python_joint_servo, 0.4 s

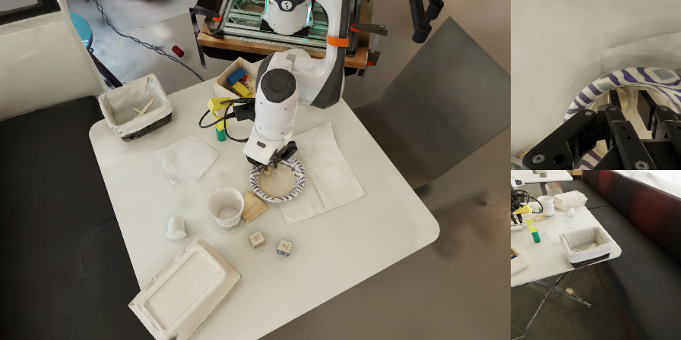R joints 20 32 -15 -117 13 146 -29, 588 50 32, -2 -1 -100, -43 90 -1, 25. Camera 1040 103 890, -44 -9 -89, -20 98 0
arm.servo_j([0.350, 0.561, -0.259, -2.036, 0.221, 2.555, -0.513])
arm.gripper.move(0.025)

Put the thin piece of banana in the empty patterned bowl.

arm.servo_j([0.332, 0.603, -0.237, -2.003, 0.245, 2.582, -0.526])
